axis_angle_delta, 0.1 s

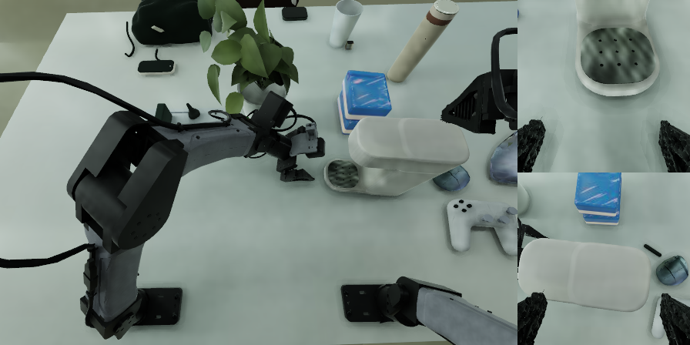R 276 -322 300, 47 3 -88, 1 -100 -3, 93. L 333 -140 28, -13 -80 -58, -99 17 -2, 93. Camera 84 0 550, 39 0 -92, -2 -100 -1

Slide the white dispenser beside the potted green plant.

right rotation: 0.99 0.11 0.07 0.1; gripper: 9.4
left position: -2.0 -1.3 -1.2; rotation: 0.23 0.55 0.80 3.9; gripper: 9.4
